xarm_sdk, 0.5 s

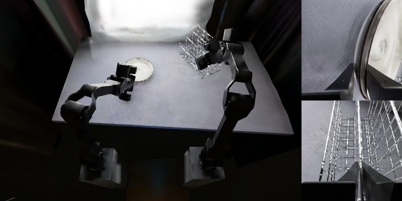R 494 -294 131, 58 22 -78, 43 -90 7, 1. L 426 101 32, 64 -23 -74, 69 -25 68, 10. Camera -147 -9 850, 48 1 -88, -1 -100 -2
right.set_servo_cartesian([494.4, -294.4, 131.3, 175.2, -38.0, 28.5])
right.set_gripper_position(5)
left.set_servo_cartesian([426.4, 100.6, 32.4, 137.5, 0.0, 70.5])
left.set_gripper_position(100)

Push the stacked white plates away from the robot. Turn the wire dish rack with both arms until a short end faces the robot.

right.set_servo_cartesian([434.4, -224.9, 133.1, 175.2, -38.1, 28.7])
right.set_gripper_position(0)
left.set_servo_cartesian([392.9, 105.6, 76.4, 137.7, -1.0, 69.7])
left.set_gripper_position(243)
